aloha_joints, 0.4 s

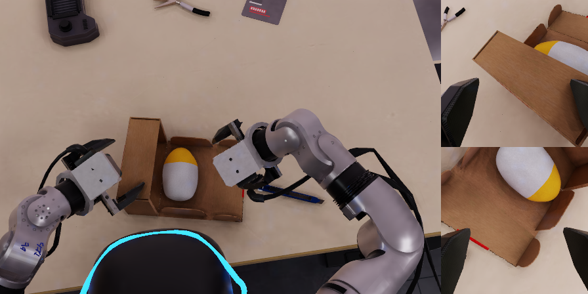R joints -58 -62 42 1 8 -2 68, 300 -96 84, 10 53 -84, 84 41 36, 81. L joints -29 51 -10 -35 -21 49 -33, 303 77 118, 58 -63 -52, -82 -48 -33, 81. Camera 23 -39 815, 39 -6 -92, -12 -99 1
[-0.499, 0.891, -0.177, -0.612, -0.371, 0.848, -0.580, 0.99, -1.005, -1.081, 0.741, 0.023, 0.135, -0.041, 1.195, 0.99]

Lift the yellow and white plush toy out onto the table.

[-0.487, 0.900, -0.181, -0.598, -0.366, 0.861, -0.577, 1.00, -1.111, -1.026, 0.809, -0.100, -0.045, -0.074, 1.209, 0.99]
